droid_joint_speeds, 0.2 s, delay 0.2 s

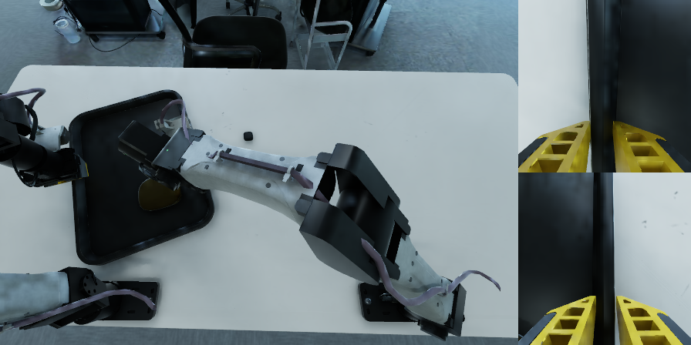R joints 64 140 117 -44 26 35, 315 157 45, 55 11 -83, 36 -93 11, 16. L joints 25 93 52 -39 -4 5, 268 450 40, 13 15 -98, 35 -93 -10, 17. Camera 60 0 548, 39 0 -92, 0 -100 0

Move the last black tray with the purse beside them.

[0.00, 0.01, 0.00, 0.01, -0.01, 0.00, 1.00, 0.00, 0.00, 0.00, 0.01, 0.00, 0.00, 1.00]
